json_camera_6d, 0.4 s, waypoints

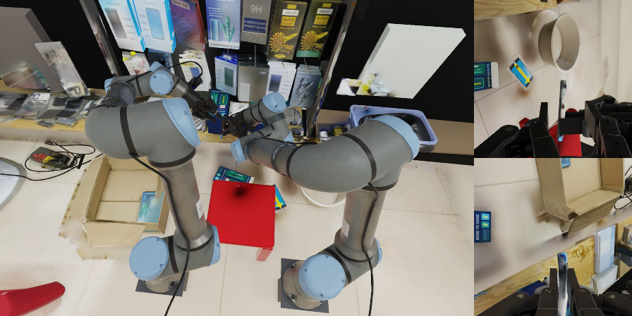R -54 -110 1114, -61 26 74, -74 -51 -43, 11. L -87 -170 1116, 74 51 43, 61 -26 -75, 38. Camera 1320, 3 -52 -85
{"right": {"position": [-0.054, -0.110, 1.114], "rotation": [-0.268, 0.817, -0.511, -0.743, -0.513, -0.430], "gripper": 0.011}, "left": {"position": [-0.087, -0.170, 1.116], "rotation": [0.270, -0.818, 0.508, 0.612, -0.262, -0.747], "gripper": 0.038}}

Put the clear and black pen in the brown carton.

{"right": {"position": [-0.055, -0.110, 1.114], "rotation": [-0.268, 0.817, -0.510, -0.743, -0.512, -0.431], "gripper": 0.000}, "left": {"position": [-0.054, -0.146, 1.137], "rotation": [0.271, -0.818, 0.507, 0.610, -0.261, -0.748], "gripper": 0.030}}
